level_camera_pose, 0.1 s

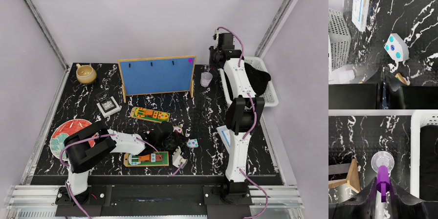R 265 700 722, -1 68 74, 100 0 2, 17. L 121 830 360, 87 49 9, -42 81 -40, 0. Camera 889, 2 84 54, 100 -2 0
R566675431499568574600500502017 L530707340587549509458581460000

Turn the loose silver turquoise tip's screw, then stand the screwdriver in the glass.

R566675431499568574600500502001 L530708340586550508457581459000
